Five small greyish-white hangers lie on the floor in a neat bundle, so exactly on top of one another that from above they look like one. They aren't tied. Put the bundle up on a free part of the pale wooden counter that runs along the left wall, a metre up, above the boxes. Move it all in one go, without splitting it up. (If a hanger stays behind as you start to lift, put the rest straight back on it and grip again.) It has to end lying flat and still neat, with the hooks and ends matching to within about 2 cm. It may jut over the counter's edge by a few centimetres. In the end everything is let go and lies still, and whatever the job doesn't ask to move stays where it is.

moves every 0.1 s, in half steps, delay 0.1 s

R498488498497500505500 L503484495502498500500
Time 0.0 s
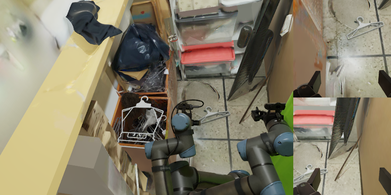C550 R590731396517552584598496483088 L496771412508587549599500483087

R495476497495500509500 L507468489504494497500
R489456495490500518500 L513440480507488495495
R487446494487500522500 L517424475509486495495
R481430493480500529500 L520396473511482492493
R477422491474498534500 L522380473511478488500
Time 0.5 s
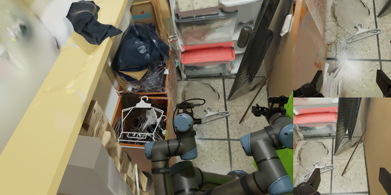C550 R587723395511559580598506483088 L498760408507584553599498490082

R469422494471500536500 L524366485506476485495
R465430495468502535500 L526364496504476485500
R460446500468508531500 L527364518500474486495
R460454504466510529500 L530368530498474486500
R457472510467512525500 L534378544498474488495
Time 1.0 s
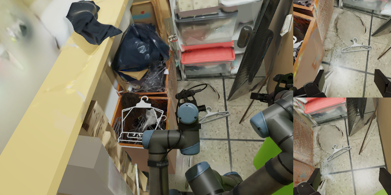C550 R580707394494577563593527476088 L504729407505582558599487509076

R458482514469514521500 L539386545499476492500
R456502520470516516500 L548394540505478495495
R457512524470516514500 L553398535510478497500
R457538538467518513500 L564402521518480498495
R456554549467518513500 L569402515522480499500
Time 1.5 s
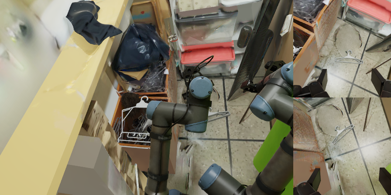C550 R570706398488590543585532457088 L514703416499579561594481527069

R458582564467520513500 L571408500526486496495
R462600572469518512500 L570412494527488494500
R466616577473518510500 L561424487527492490494
R470618575475516510500 L557434486525496488500
R474620572477516507500 L548446485520500487495
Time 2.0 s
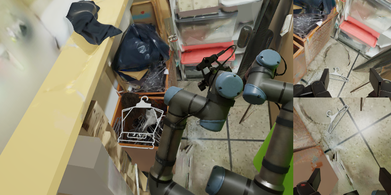C550 R561727413484596522574527438088 L529682415495565576590470532062

R476620572479514507500 L546452485519502489500
R475622570480514505500 L542460486515504490495
R475624568482514502500 L542464484515506490500
R473624566484516500500 L544470484513508490494
R473624566484516498500 L546474485511508490500
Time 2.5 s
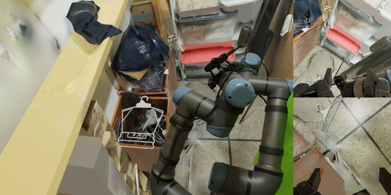C550 R555755430482598508565518426088 L539672411502554584588458524056

R471624565486516498500 L546480485509508493495
R470626563485514496500 L548482485509510493500
R468628561489514495500 L548484483511510492500
R468628561489514493500 L548486485509512493500
R466628559491516493500 L548488483509512493500
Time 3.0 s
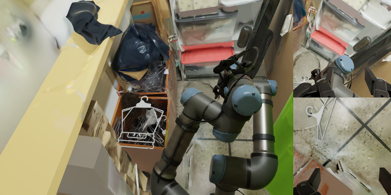C550 R549784444485599500555508417088 L550667408512547587586451514051

R466628557491516493500 L550488483507512493500
R465628553493516493500 L552492485507512493500
R465628553495516491500 L550490485507514493500
R465630551497518490500 L550492483507514493500
R463632552499518490500 L550494481507514493500
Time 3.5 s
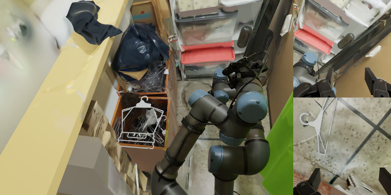C550 R541814457491600496544500410088 L561665404524540588584446502051

R463632550499518492500 L550494481507512493500
R462630548501518490500 L552496483507514495500
R462632546503518490500 L552494481507514495500
R462632544505518489500 L552496481507514495500
R465618537503516494500 L546496483507512493500
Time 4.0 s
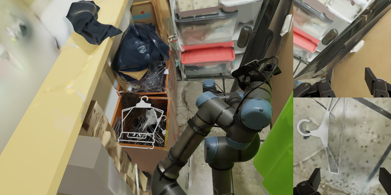C550 R533844469498600498531498405088 L572663400535533587581442490051

R470600530503514494500 L540498486505510495500
R477574521503510495500 L529500490503508495500
R482558515503508495500 L523500491504506497500
R491530507 L511500494
R496514503 L506498497
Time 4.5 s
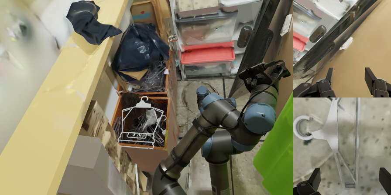C550 R527863474503600500521500402088 L579662397542529586577439482051

hold
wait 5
R500502500500500500494
R500504500500500500494
R500504500500500500494
R500506500
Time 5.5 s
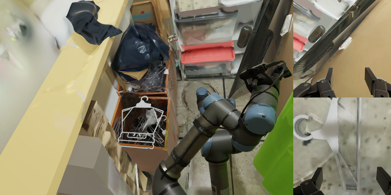C550 R527864475503600500521500402082 L580662397542528586577439482051

R500506498
R500508498
R500506498
R500508500
R500508498
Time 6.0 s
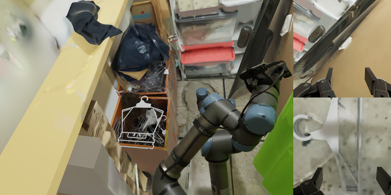C550 R527865475503600501521500402082 L580662397542528586577439482051

R500508498
R500506498
R500506500
R502506500
R502506498500500500490
